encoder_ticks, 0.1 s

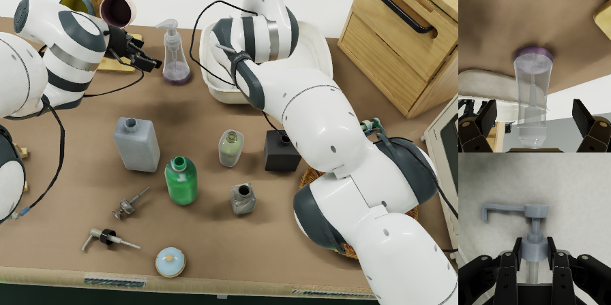R joints 40 59 -34 -53 29 110 -63, 738 -62 29, 10 0 -100, 97 -22 10, 33. L joints -22 22 11 -105 -67 145 -88, 729 208 116, 45 -55 -70, 77 64 -1, 87. Camera -3 1 851, 52 -1 -86, 4 -100 4
2505,2725,1660,1449,2383,3300,1329,33,1795,2294,2177,848,1283,3696,1045,87

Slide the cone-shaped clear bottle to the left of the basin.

2496,2736,1664,1464,2389,3301,1324,0,1831,2192,2191,755,1305,3591,1134,87
